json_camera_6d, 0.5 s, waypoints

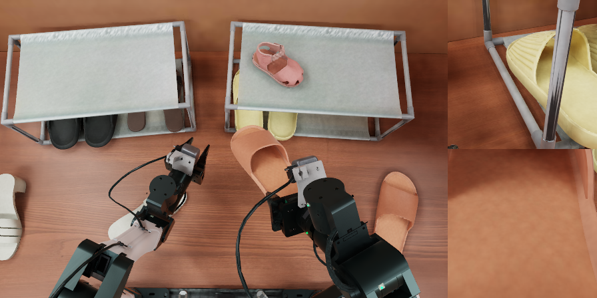R 127 86 646, -27 -31 91, 95 -23 21, 78. L -67 -11 861, 42 -81 42, 91 40 -13, 45. Camera 969, 0 -28 -96
{"right": {"position": [0.127, 0.086, 0.646], "rotation": [-0.146, -0.921, -0.360, 0.951, -0.231, 0.206], "gripper": 0.078}, "left": {"position": [-0.067, -0.011, 0.861], "rotation": [0.068, -0.436, -0.897, 0.907, 0.402, -0.126], "gripper": 0.045}}

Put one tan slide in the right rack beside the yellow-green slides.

{"right": {"position": [0.197, 0.095, 0.702], "rotation": [-0.099, -0.957, -0.274, 0.982, -0.138, 0.129], "gripper": 0.060}, "left": {"position": [-0.011, -0.065, 0.893], "rotation": [0.060, -0.392, -0.918, 0.879, 0.456, -0.138], "gripper": 0.045}}
